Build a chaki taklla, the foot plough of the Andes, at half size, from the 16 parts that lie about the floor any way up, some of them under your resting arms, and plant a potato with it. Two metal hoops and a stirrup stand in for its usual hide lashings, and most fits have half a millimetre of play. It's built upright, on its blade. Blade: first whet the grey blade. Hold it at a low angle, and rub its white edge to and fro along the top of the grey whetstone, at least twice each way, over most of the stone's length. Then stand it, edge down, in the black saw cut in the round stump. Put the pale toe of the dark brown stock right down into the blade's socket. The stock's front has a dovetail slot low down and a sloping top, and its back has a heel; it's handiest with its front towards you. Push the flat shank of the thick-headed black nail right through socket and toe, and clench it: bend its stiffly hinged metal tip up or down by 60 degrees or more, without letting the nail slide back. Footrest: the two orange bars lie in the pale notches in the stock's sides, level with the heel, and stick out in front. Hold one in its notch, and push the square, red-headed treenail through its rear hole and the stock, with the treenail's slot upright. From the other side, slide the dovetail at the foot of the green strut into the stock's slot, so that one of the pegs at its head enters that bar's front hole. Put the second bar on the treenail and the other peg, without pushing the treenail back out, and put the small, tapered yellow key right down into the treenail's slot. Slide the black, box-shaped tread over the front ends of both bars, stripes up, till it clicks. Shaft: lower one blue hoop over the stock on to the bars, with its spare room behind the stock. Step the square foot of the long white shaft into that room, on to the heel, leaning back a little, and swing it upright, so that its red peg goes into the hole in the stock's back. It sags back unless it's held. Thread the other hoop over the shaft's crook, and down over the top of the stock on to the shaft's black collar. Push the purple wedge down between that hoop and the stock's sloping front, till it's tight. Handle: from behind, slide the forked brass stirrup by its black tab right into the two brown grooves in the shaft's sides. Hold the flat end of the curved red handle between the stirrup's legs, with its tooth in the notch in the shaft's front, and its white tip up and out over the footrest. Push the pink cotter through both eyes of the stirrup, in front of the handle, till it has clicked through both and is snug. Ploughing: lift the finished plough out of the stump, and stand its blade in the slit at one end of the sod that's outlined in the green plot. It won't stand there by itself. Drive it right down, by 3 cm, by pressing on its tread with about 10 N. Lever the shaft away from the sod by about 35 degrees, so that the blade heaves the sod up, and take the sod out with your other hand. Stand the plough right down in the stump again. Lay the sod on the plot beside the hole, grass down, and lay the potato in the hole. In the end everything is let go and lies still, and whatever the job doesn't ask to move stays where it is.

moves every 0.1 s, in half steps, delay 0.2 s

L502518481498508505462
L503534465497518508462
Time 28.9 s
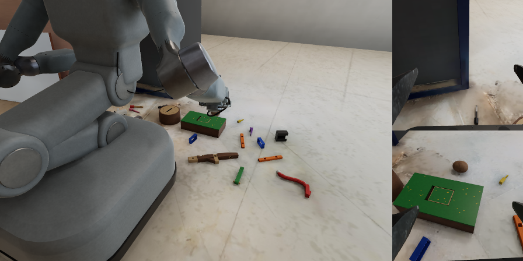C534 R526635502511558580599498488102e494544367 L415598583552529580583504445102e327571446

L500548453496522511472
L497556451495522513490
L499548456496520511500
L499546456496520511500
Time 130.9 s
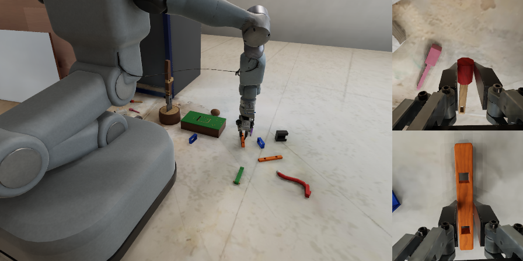C534 R564687503498600501401498511017e551535454 L392678597514599503503497600018e376516572

R494472505
R497490504e504486505
Re502492508
hold
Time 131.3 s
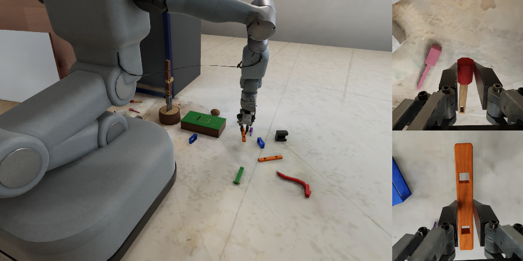C534 R564679503498600502401498511017e553530450 L392678597514599503503497600018e376516572

hold
hold
R472488507502502510490
R447478514506504517490
R435472517508504521490
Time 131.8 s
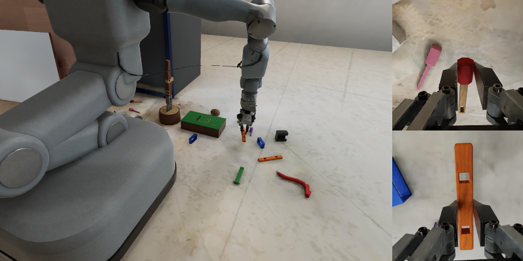C534 R562679504495600502401495511017e554529450 L392678597514599503503497600018e376516572

R433472518508504523490
R432470521507506523490
R434470520506506522490e504482498
R435470522508504523490e504482498
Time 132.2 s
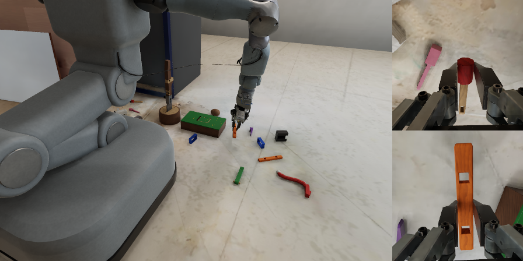C534 R550674507482598507403481513017e554526448 L392678597514599503503497600018e376516572

R436470515508504523490
R462482505503504512490
R460482510504502514490
R445474519507504519490
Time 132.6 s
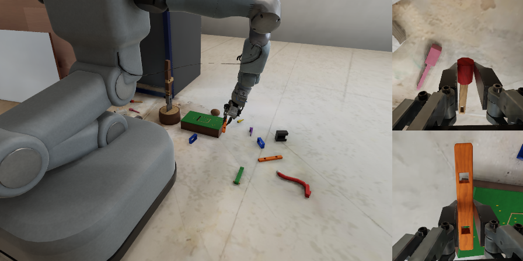C534 R537668511468594513407466515017e555524447 L392678597514599503503497600018e376516572

R436470519508506521490
R458482509504504514490
R458482509505502515490e501492506
R445476515507504519490e501492506
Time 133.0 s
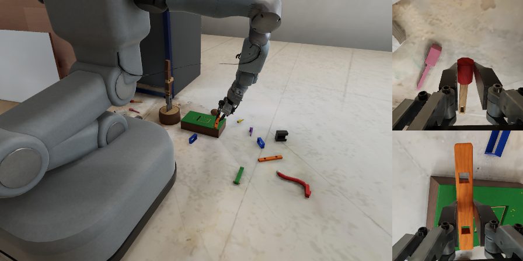C534 R526663514457589518413454516017e555523446 L392678597514599503503497600018e376516572

R434472516506504522490
R456482510504502514490
R458484509504502514490 Le489502501
R443476516505504520490 Le489502501
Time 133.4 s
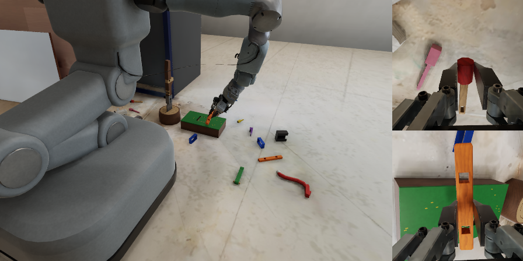C534 R517659517448582522419444517017e555523446 L392678597514599503503497600018e376516572

R431472517507504523490
R457482512505502515490
R456482510504504514490
R444476518507506519490
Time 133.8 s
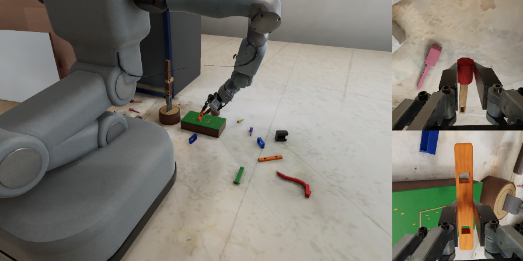C534 R506654520438574526427434516017e555524446 L392677597514599503503497600018e374516572

R431470517508504523490
R458484509504502514490
R456482510505502515490
R441474517507504519490
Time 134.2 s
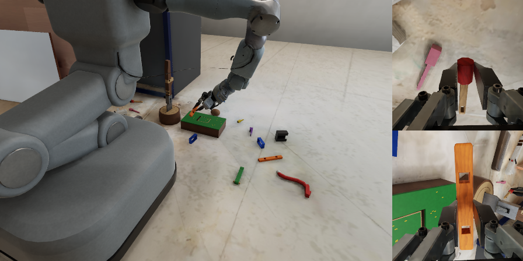C534 R496650523431565532436425515017e554526446 L392678597514599503503497600018e374516572

R433472516506504522490
R456480510505502515490
R459482511505502515490 L509488496500502500490
R445474515505504520490 L519474489497506499490
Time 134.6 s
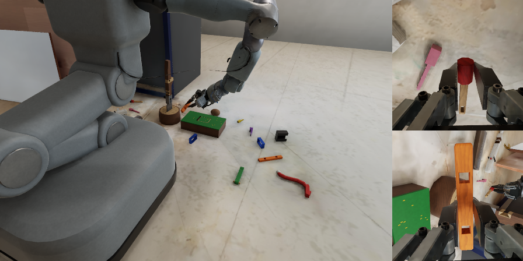C534 R486645526424555536446417514017e554529448 L392678597514599503503497600018e375515572

R433470518506504522490 L528464489497508499490
R456482510504502514490 L515476495
R456482510505504515490 L519472489500506500490
R446474517507506519490 L526458481498510501490
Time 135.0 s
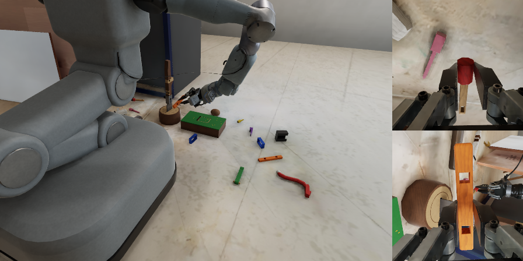C534 R476640529419544539457410512017e553532449 L396673595515599501507498600018e376511572

R433472516507504523490 L540446481498512501490
R456480510505502515490 L524464489498508501490
R460484510504502514490e490526498 L522466485498508501490
R449474518507504519490 L526456481498510501490
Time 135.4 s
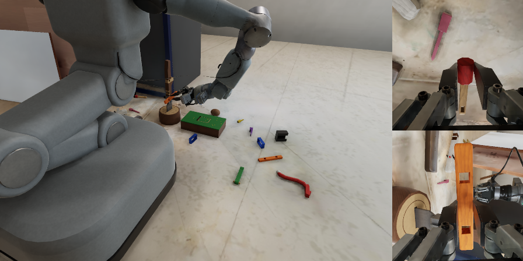C534 R465635531416531543469405509017e551537451 L401665592515599500513498599018e379503572

R433470518507506523490 L541444479497514499490
R460482510504504514490 L523464487498508501490
R460484510504502514490 L523466487500508500490e494470496
R447474518507504519490 L533456480498510501490e491462495
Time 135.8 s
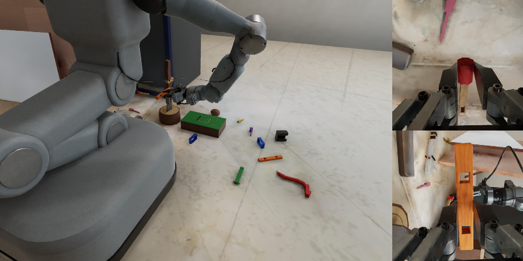C534 R454631534414519547482402506017e548544453 L407657588514599497521500598018e381495571

R432470521507504523490 L547444478497510499490
R463484511504504514490 L532464487499508498490
R484488532504504509490e484526508 L526464485499508498490
R491484555503504512490 L532452478497512499490
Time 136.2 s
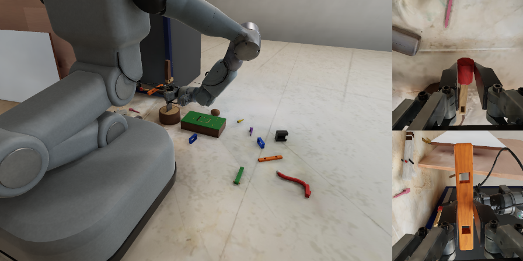C534 R444626538413507549494400502017e545549456 L413649585514599496527501596018e382489570

R485480567504504514490 L542442480498514501490
R505492562503502507490 L543444480498512501490e492462488
R524500560 L543444478497512499490e484464490
R535500561 L544444477496512497490
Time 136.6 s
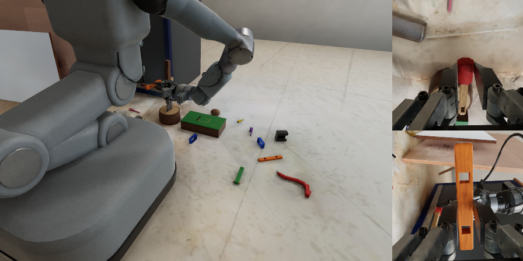C534 R441623549414498551502400500017e541554461 L420639580512599493536502593018e384480567

R522498538 L526466490500508500490
R520500515 L522472490500506500490
R519500502 L522472485498506501490e483490497
R521500503 L529470486500506500490e479492499
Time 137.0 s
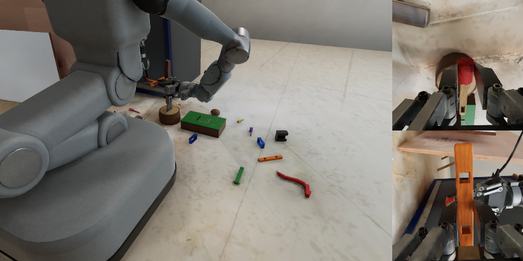C534 R446623556414498551502400499017e539555465 L426631577512599491541503591018e383476566

R521500501 L528474489499504498490
R518500500e501502488 L519480489
R511500499e501504488 L515488495
R507500501 L514494491e488506503
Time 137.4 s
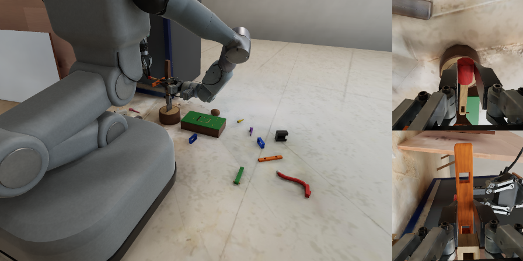C534 R449623557414498551502400499017e539555465 L430626575512599490545504589018e381474565

R506502499 L514494491500502500490e485508505
R506502499 L515496489
R504502500 L513498490
R504502498 L511498490
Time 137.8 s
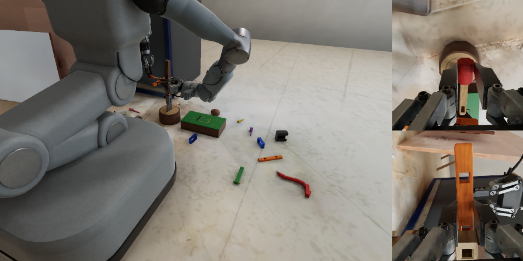C534 R449623557414498551502400499017e539555464 L433625574512599490545503589018e380474565

R504502498 L506498495
R504502498 Le490506502
R504500500 Le488506503
R504500500
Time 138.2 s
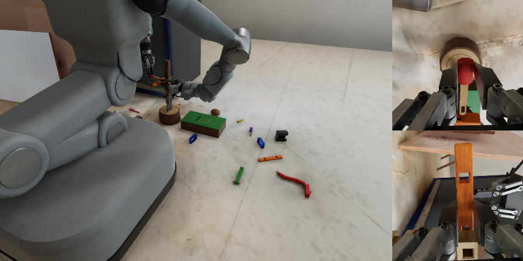C534 R449623557414498551502400499017e539555464 L434625573511599490546503589018e380474565

hold
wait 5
R505500497501500502490
R509500496504500503490
R511502495
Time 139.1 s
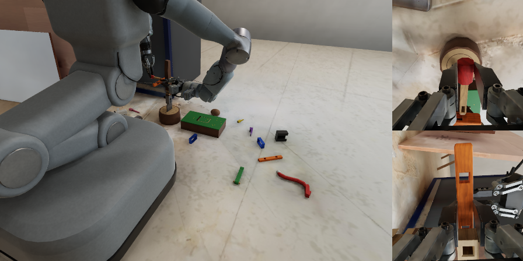C534 R450623557414498551502400499017e539555464 L434625572512599490545504589018e379475566

R511502495502502504490
R506500495
R505502496
R505500497
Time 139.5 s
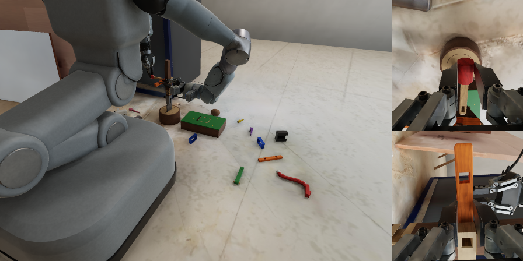C534 R452623556415495552504400498017e539555463 L434625572512599490545504589018e379475566

R507500497
R505500497
R505500497
R502500499
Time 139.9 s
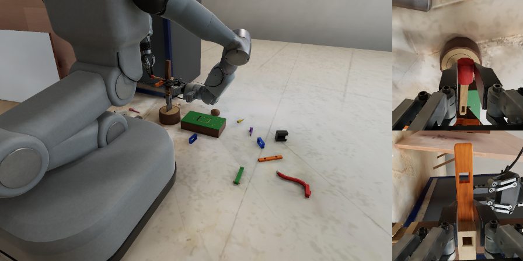C534 R453623555415495552505400497017e539556463 L434625572512599490545504589018e379475566

R502500499
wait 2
L505500497
L510498493502502499490
L514496491504504500490
L513496490504504500490
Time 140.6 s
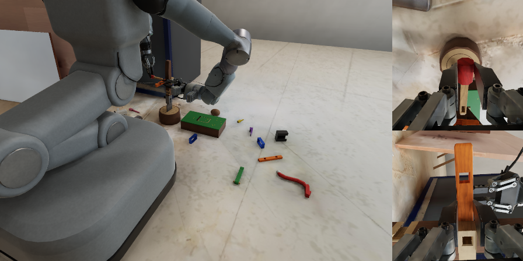C534 R453623555415495552505400497017e539555463 L435625572512599490545503589018e379475566

L510496493e490506502
L510496493504502500490e486508504
L513498490
L512498488502502499490
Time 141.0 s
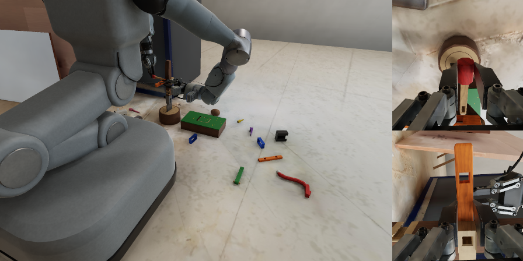C534 R453623555415495552505400497017e539555463 L437624571511599493547501588018e380475566

L508500494
L509500491502502499490
L510500493e493510503
L506500490e491512504
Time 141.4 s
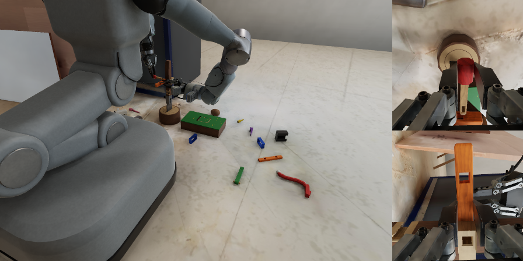C534 R453623555415495552505400497017e539555463 L439624570511599495548499588018e379476566

L507500492
L507500492
L511502490
L515500489
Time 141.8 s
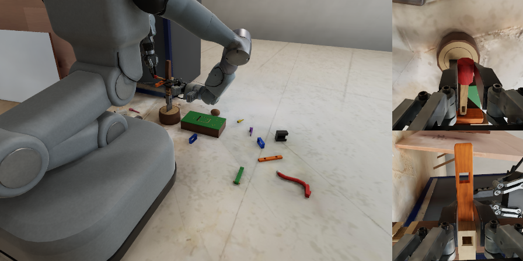C534 R453623555415495552505400497017e539555463 L440624569511599495548499588018e379477566

L512500492
L514500491
L519498489e495510504
L520492486497504495490e486508504
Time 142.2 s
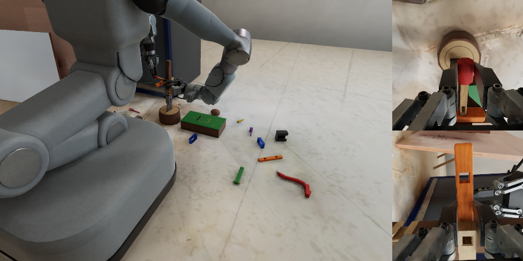C534 R454623555415495552505400497017e539555462 L440624568511599495548499588018e379477567

L500500500500500500490
L500500500500500500490
L505500497
L504500498
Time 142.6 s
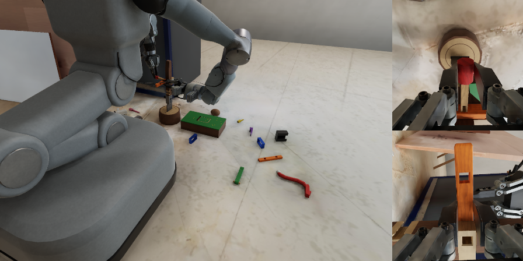C534 R454623555415495552504400497017e539555462 L442624567511599495548499588018e378478567

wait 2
L507500497
L513500494
L511500495
L511500495
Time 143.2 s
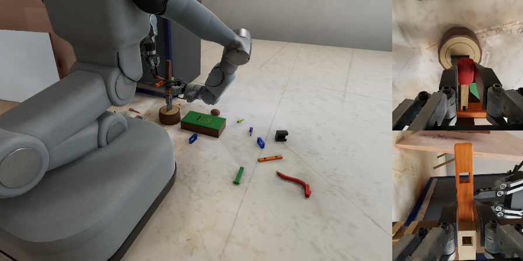C534 R454623555415495552504400497017e539555463 L442624567511599495549499587018e379478567

L513500494
L514500493
L513500494
L514500493
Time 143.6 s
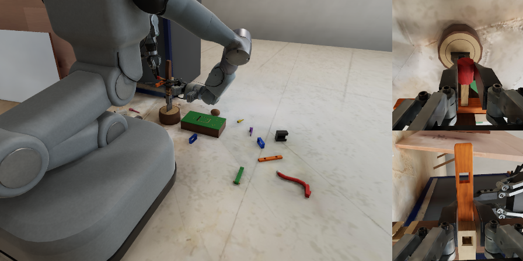C534 R454623555415495552504400497017e539555463 L444624566511599495549499587018e380479567

L514500493
L516500492
L516500492
L516500492
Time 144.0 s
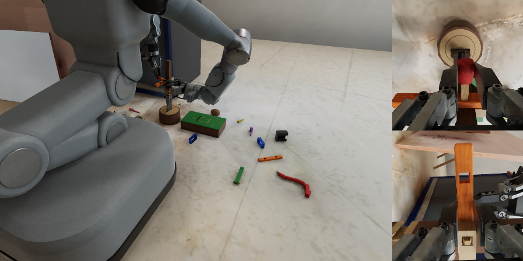C534 R454623555415495552504400497017e539555463 L447624564511599495549499587018e382479567

L514500493
L514500493500502500490
L514502493
L516502492
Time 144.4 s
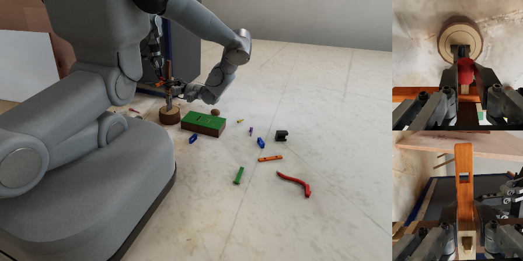C534 R454623555415495552504400497017e539555463 L449624563511599495549499587018e384480567

L514500493
L513500494
L511500495
L514500493
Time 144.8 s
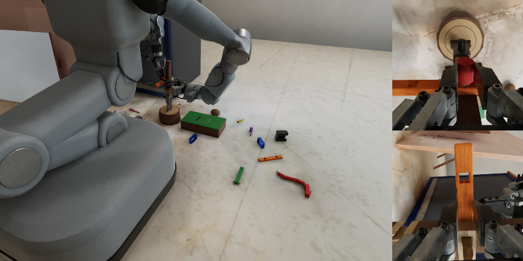C534 R454623555415495552504400497017e539555463 L452624562511599494550499587018e386481567

L511500495
L507500497
L507500497
L507500497
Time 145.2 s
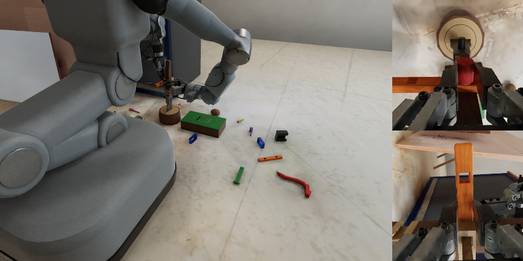C534 R454623555415495552504400497017e539555463 L453624561511599495549499587018e387481567

L507500497
L507500497
L507500497
L507500497
L509500496491502504490
L511500495482502509490
L512500497488500503490
L512500497
L511500495
L511500495
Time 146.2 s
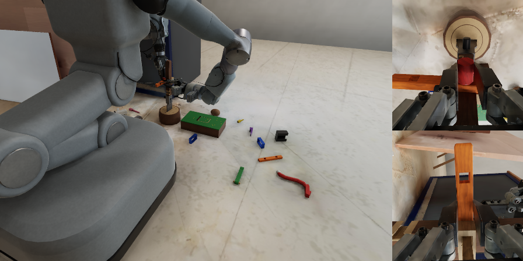C534 R454623555415495552505400497017e539555463 L453624561506599487549508587017e390482567

L509500496
L509500496
L511500495
L511500495
R499502498500498500517 L509500496
R499502498500500500517 L509500496
R500500500500500500514 L511500495
R498498501500500500505 L511500495
L509500496
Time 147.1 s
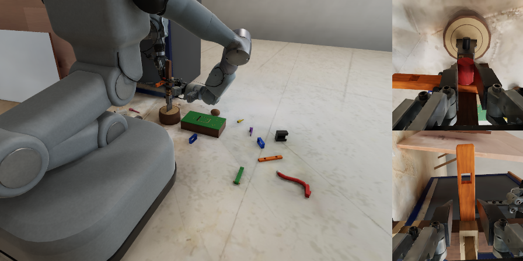C534 R454623555415495552504400498031e539555463 L453624561506599487549508587017e390482567

R500496500 L509500496
R500494500 L511500495
R521496488 L511500495
R541498479 L509500496
R557504466494504501529 L509500496
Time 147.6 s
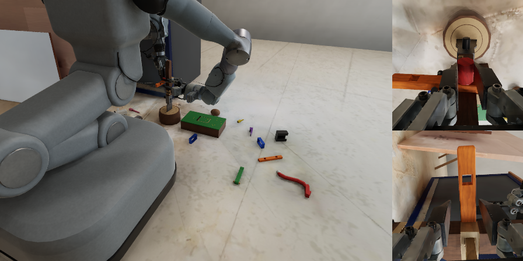C534 R454623554415495552504400498033e540555461 L453624561506599487549508587017e390482567

R559508461490510502529 L511500495
R538504469493508503520 L511500495
R524508467485512505505 L509500496
R529508464477522508500 L509500496
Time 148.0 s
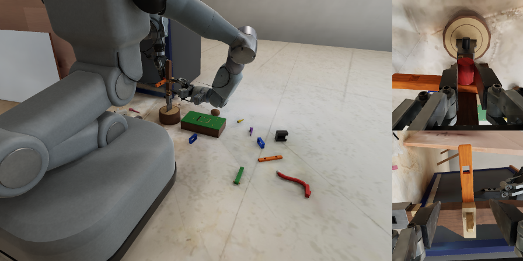C534 R466625547417498556504400503062e544551454 L453624561506599487549508587017e390482567

R533514453471524509500 L511500495
R529514453472524511500 L511500495
R528510456474524510500e511478435 L509500496
R528516451473524508500 L511500495
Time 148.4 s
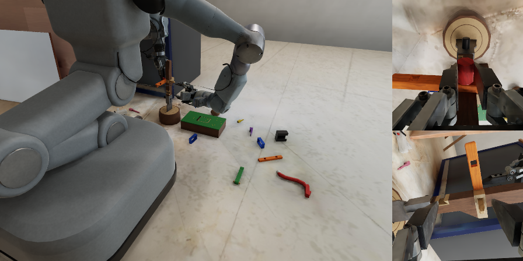C534 R473629541426504568510402518062e547548445 L453624561506599487549508587017e390482567

R531510459474524510500 L510500493
R531510459474524510500 L510500493
R532512456473524508500 L510500493
R529514453473524508500 L509500496
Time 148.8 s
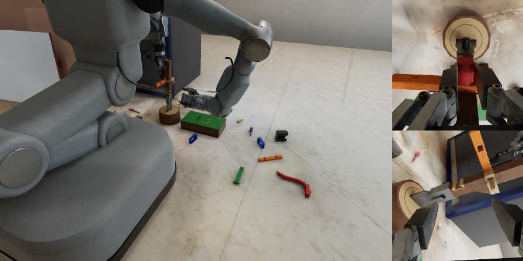C534 R480633532439515578521409534062e549542434 L453624561506599488549508587017e390482567

R528514456473524508500 L509500496
R528514456473524508500 L510500493
R530514455473524508500 L510500493
R530514455473524508500 L508500494
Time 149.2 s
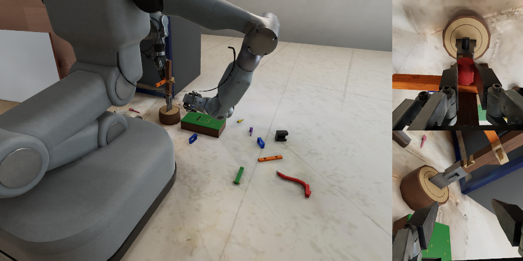C534 R488637523453529583533418547062e550535425 L453624561506599488549508587017e390482567

R530514455473524508500 L510500493
R530514455473524508500 L510500493
R530514455473524508500 L508500494
R530514457473524508500 L508500494
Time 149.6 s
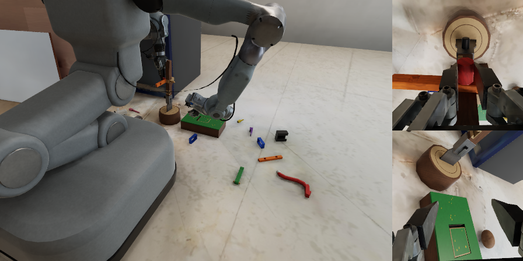C534 R496642513466544583547431556062e551528419 L453624561506599488549508587017e390482567

R530514457473524508500 L510500493
R530514457475524507500 L510500493
R532516456473524508500 L510500493
R532516456473524508500 L508500494
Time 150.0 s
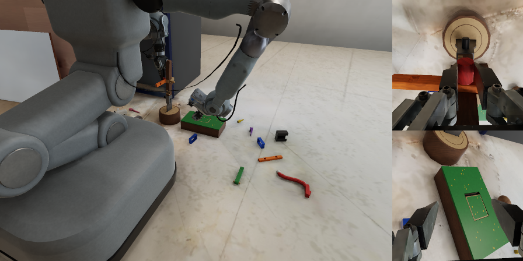C534 R504646504478559578561446558062e551521415 L453624561506599488549508587017e390482567

R534512460474524506500 L508500494
R533512462474524506500 L510500493
R535512466475526507500 L510500493
R535512466475526507500 L508500494
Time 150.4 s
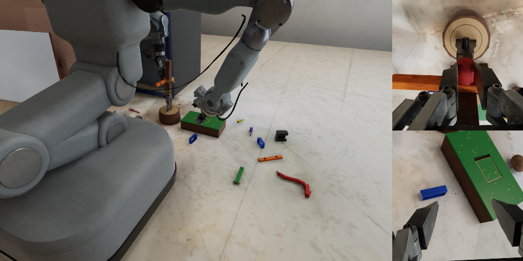C534 R511651493488574566574462556062e551515412 L453624561506599488549508587017e390482567

R537512465475524507500 L510500493
R537512465475524507500 L510500493
R539512466476524505500 L508500494
R537512465476524505500 L510500493
